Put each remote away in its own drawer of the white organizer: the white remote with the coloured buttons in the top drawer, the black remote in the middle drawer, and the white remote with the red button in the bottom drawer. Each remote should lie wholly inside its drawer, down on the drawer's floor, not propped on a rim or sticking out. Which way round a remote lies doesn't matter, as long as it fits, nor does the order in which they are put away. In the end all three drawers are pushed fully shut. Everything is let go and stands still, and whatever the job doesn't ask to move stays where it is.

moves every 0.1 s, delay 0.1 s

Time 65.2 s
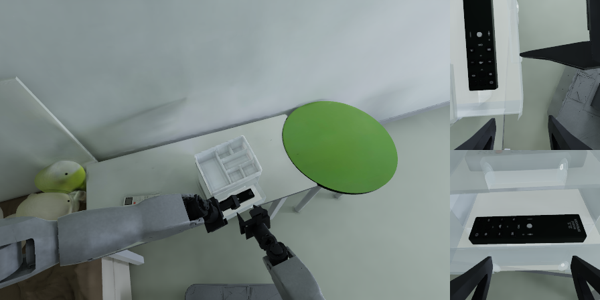C558 R521721317461542582591504541072e575648181 L497711305536592515536501407050e391610254 E500558

R490502518 L470505491e484494484
R491501517 L469505495500501502500e485495484
R492503517 L467507493499502502500
R490505517 L463509488498503502500
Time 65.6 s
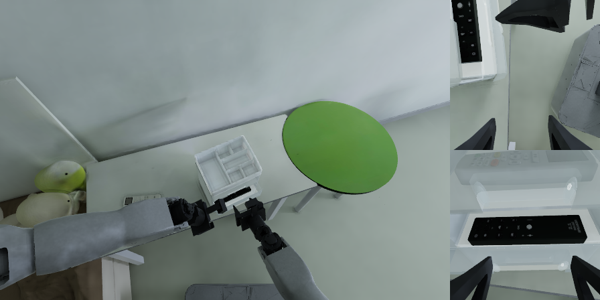C558 R517721324461542582591504541072e571649188 L486712302535592514533502406050e384606249 E500558

R492502514 L470505495
R494502510 L469504503500501502500e489494488
R496503508 L467505508500503502500e490495488
R496505508 L463507507501503502500
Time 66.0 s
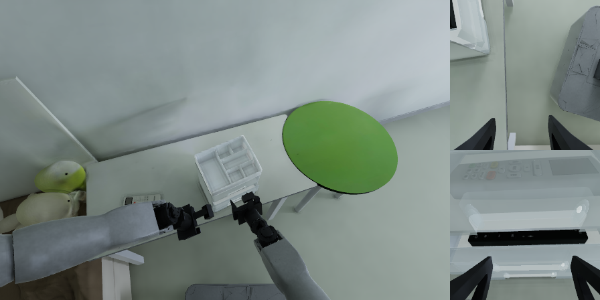C558 R515721329461542582591504541072e569650193 L474713300534593511529501404050e379602245 E500558

R496504506 L471509499
R497503505 L469508504499501502500
R497503504 L469507513499502501500
R497504504 L465506519500502502500
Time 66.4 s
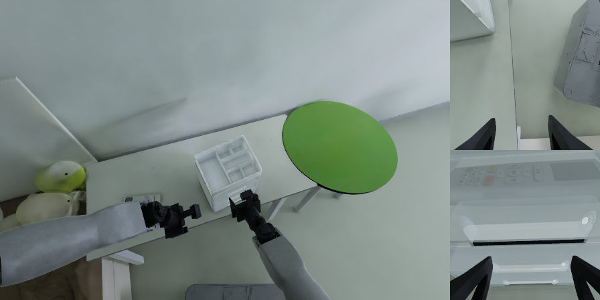C558 R514721332461542582591504541072e568650195 L463716301533594509526500403050e376599243 E500558

R497504503 L474503516e497499496
R498504502 L473504516501501502500e497500495
R500504500 L470509513500502501500
R500504499 L465512510498503502500
